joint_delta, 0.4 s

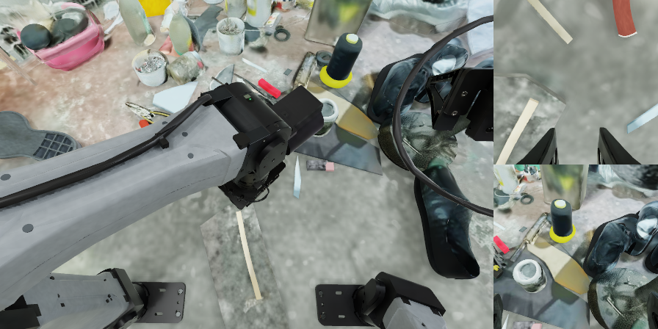R joints -18 51 66 -48 -14 -10, 273 -277 311, 85 -2 -52, -1 -100 2, 98. L joints -50 94 74 -65 -6 -94, 210 4 107, 13 1 -99, 69 -72 8, 29. Camera 56 4 551, 40 1 -92, 1 -100 -1

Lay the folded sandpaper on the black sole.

L587643651497394368501
